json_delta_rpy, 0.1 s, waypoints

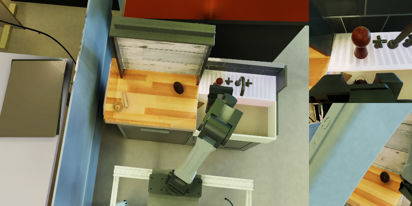R 366 -148 49, 70 -1 -71, -2 -100 -1, 23. Camera -35 76 1418, 27 3 -96, 10 -100 0

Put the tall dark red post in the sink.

{"arm": {"position": {"x": 0.5, "y": -0.5, "z": -5.6}, "rotation": {"roll": -0.3, "pitch": -1.0, "yaw": 0.9}, "grip": 0.00}}
